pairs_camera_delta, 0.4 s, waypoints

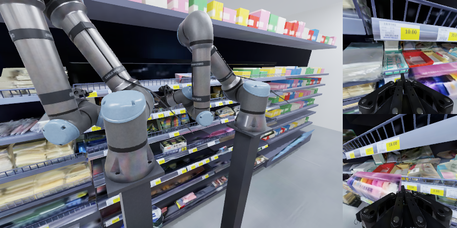R -134 -36 930, -77 26 59, 60 -3 80, 0. L -447 10 793, -20 19 96, 95 -19 23, 0. Camera 732, 0 -95 -31

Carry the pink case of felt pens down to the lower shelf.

R: position x=-4 y=+33 z=+7 rotation rx=-0.2 ry=-0.4 rz=+0.2 | L: position x=+2 y=+32 z=+12 rotation rx=+0.4 ry=+0.3 rz=-0.2 grip=+1
